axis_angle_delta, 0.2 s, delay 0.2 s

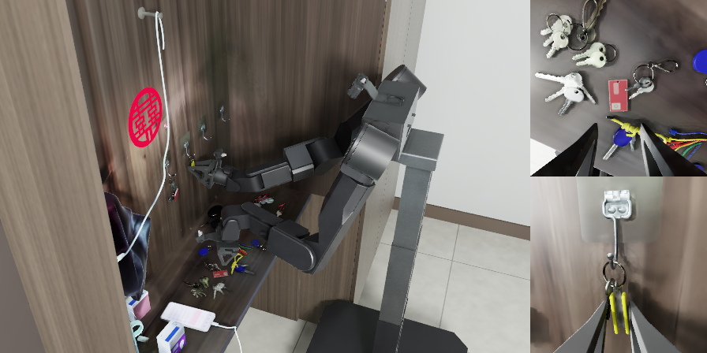R 650 28 263, 98 12 18, 12 -99 -1, 21. L 442 222 71, 15 8 -99, 53 -85 1, 42. Camera -212 1463 1355, 31 -76 -56, -93 -38 0

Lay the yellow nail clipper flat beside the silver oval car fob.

right position: -0.3 0.0 1.2; gripper: 0.0
left position: 0.0 0.0 0.0; gripper: 4.1
